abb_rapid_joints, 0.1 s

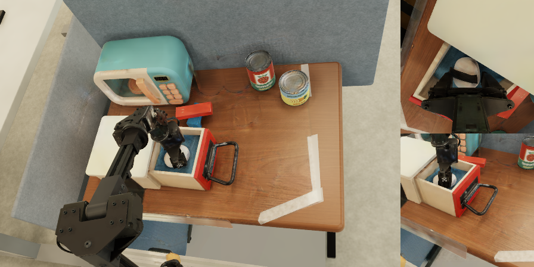R joints 16 8 22 -3 59 72, 286 76 62, -1 0 -100, 82 57 0, 47. Camera 10 -250 744, 41 35 -85, 19 -94 -29
MoveAbsJ [16.2,7.6,22.4,-3.0,59.1,72.1], vmax, fine, tool0;
g_MoveTo 47.4;

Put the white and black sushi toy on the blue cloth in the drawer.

MoveAbsJ [16.3,7.0,22.1,-3.3,59.4,72.0], vmax, fine, tool0;
g_MoveTo 48.4;
